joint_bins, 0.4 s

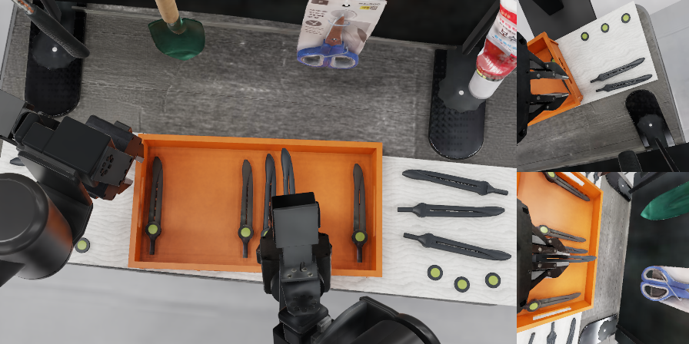R joints -4 -15 38 -101 -40 39 -42, 433 -50 72, 71 8 -70, 14 -99 2, 13. L joints -37 34 -60 -89 140 -25 73, 472 162 94, 13 -7 -99, 92 -35 15, 25. Camera 298 -21 950, 21 2 -98, 9 -100 0

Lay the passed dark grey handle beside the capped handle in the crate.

127 131 128 133 121 121 118 1 128 130 130 130 130 126 129 60
